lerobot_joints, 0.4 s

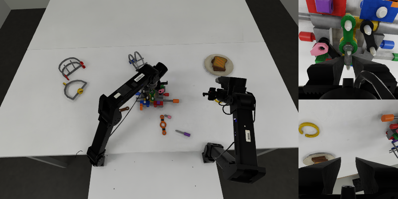R joints -11 60 66 -57 -15 0, 271 -307 160, 64 17 -75, 1 98 22, 29. L joints -41 127 121 -70 -13 -43, 379 -4 65, 34 0 -94, -3 100 -1, 16. Camera -170 9 908, 49 0 -87, -3 -100 -2
{"right_j1.pos": -11.3, "right_j2.pos": 60.2, "right_j3.pos": 65.6, "right_j4.pos": -57.4, "right_j5.pos": -14.6, "right_j6.pos": -0.2, "right_grip.pos": 33, "left_j1.pos": -41.3, "left_j2.pos": 127.3, "left_j3.pos": 121.0, "left_j4.pos": -69.9, "left_j5.pos": -12.6, "left_j6.pos": -43.2, "left_grip.pos": 18}

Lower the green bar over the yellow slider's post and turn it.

{"right_j1.pos": -11.3, "right_j2.pos": 60.2, "right_j3.pos": 65.6, "right_j4.pos": -57.4, "right_j5.pos": -14.6, "right_j6.pos": -0.2, "right_grip.pos": 33, "left_j1.pos": -42.0, "left_j2.pos": 130.8, "left_j3.pos": 126.5, "left_j4.pos": -76.6, "left_j5.pos": -16.5, "left_j6.pos": -59.7, "left_grip.pos": 0}
